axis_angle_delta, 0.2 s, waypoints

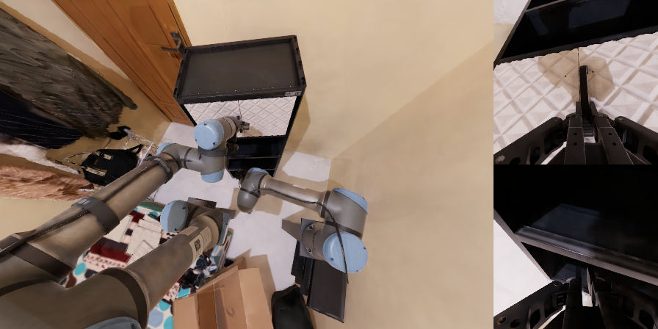R 401 220 302, 59 35 -73, 49 -87 -1, 11. L 443 136 1059, 67 -3 -75, 5 100 0, 13. Camera 71 -20 1598, 31 15 -94, 18 -98 -10

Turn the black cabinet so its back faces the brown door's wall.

right position: 0.0 -0.4 -0.1; rotation: -0.25 0.65 0.72 0.3; gripper: 1.1
left position: 0.0 0.0 0.1; rotation: -0.12 -0.28 0.95 0.4; gripper: 0.0
